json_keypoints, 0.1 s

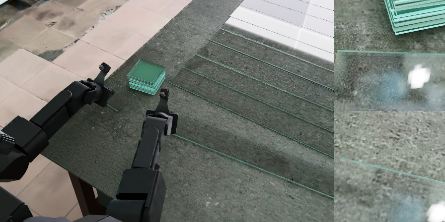R 651 7 43, 74 28 -61, 36 -93 1, 8. L 641 234 42, 78 -4 -63, -6 -100 -1, 10. Camera -83 -476 1055, 56 36 -75, 55 -84 0
{"right": {"points": [561.6, -26.7, 116.7, 645.6, 20.0, 43.4, 655.7, -6.5, 43.6]}, "left": {"points": [548.1, 238.8, 117.7, 640.4, 219.0, 42.1, 642.1, 248.5, 42.3]}}

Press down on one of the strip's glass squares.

{"right": {"points": [561.9, -24.5, 117.5, 644.9, 22.9, 43.5, 655.6, -4.4, 43.8]}, "left": {"points": [548.9, 240.3, 118.6, 641.4, 220.6, 43.4, 643.2, 249.7, 43.5]}}
